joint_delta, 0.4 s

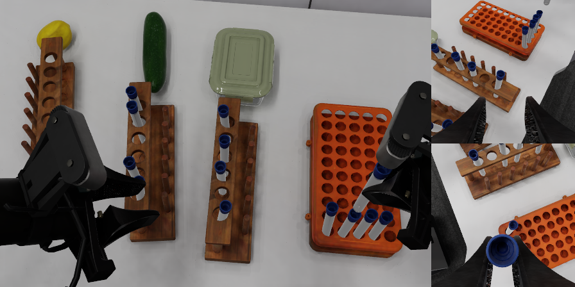R joints 2 74 -59 28 66 -67, 248 -177 247, 20 47 -86, 92 -39 0, 11. L joints -36 61 -39 -42 29 53, 207 74 246, 37 -68 -63, -86 -50 3, 29. Camera 11 -25 739, 49 5 -87, 9 -100 0

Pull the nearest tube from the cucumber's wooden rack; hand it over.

R349511542516497406489 L469462618602307328501
